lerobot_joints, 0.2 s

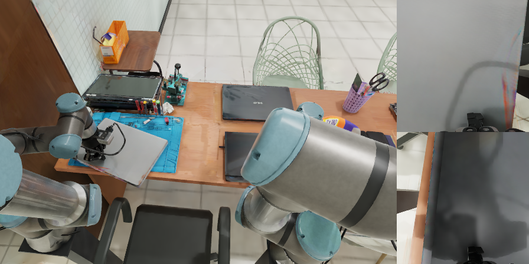R joints 65 -102 150 -138 -90 56, 306 -393 40, 0 0 -100, 99 17 0, 0. L joints -79 -74 -152 -44 90 -68, 278 318 41, 0 0 -100, -98 18 0, 0. Camera -219 -116 887, 61 6 -79, 9 -100 0
{"right_j1.pos": 65.4, "right_j2.pos": -102.2, "right_j3.pos": 149.6, "right_j4.pos": -137.5, "right_j5.pos": -90.2, "right_j6.pos": 55.8, "right_grip.pos": 0, "left_j1.pos": -78.7, "left_j2.pos": -73.9, "left_j3.pos": -151.9, "left_j4.pos": -43.9, "left_j5.pos": 89.8, "left_j6.pos": -68.3, "left_grip.pos": 0}

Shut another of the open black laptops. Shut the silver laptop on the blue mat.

{"right_j1.pos": 65.4, "right_j2.pos": -101.8, "right_j3.pos": 149.8, "right_j4.pos": -138.2, "right_j5.pos": -90.2, "right_j6.pos": 55.7, "right_grip.pos": 0, "left_j1.pos": -78.7, "left_j2.pos": -74.5, "left_j3.pos": -152.2, "left_j4.pos": -43.0, "left_j5.pos": 89.8, "left_j6.pos": -68.4, "left_grip.pos": 0}
